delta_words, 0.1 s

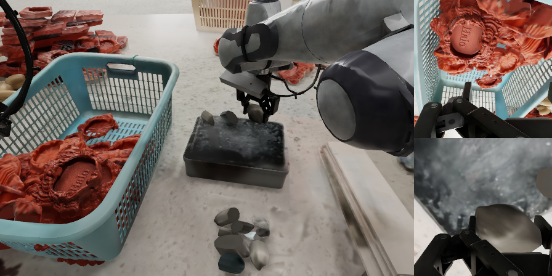R 153 550 724, 6 100 -1, -73 5 68, 70. L -348 282 330, -3 88 47, -100 0 -7, 88. Camera 672, 0 66 75, 100 0 0

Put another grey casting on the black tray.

R left 11 down 21 away 7 ccw 1 tipleft 3 close 40
